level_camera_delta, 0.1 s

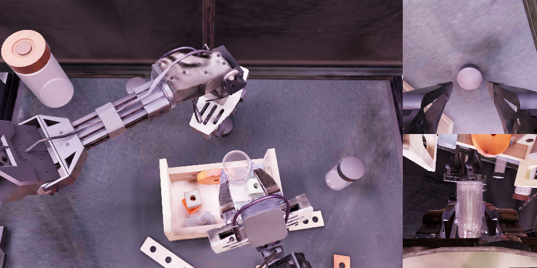R 54 570 162, -30 20 93, -93 15 -34, 36. L 43 718 308, 2 100 2, 51 -2 86, 52. Camera 752, 0 93 36, 100 0 0

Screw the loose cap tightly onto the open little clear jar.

R500500500500500500464 L499517499498500502501
